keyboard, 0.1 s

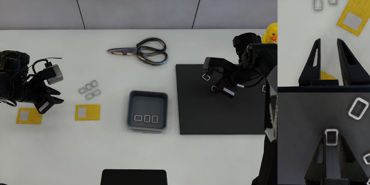R 255 829 406, -32 94 10, 36 2 93, 18. L -250 789 355, 46 85 26, 49 0 -87, 26. Camera 855, 0 91 42, 100 0 0

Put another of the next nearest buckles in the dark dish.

R> r5 w2 i1 x18 L> x1
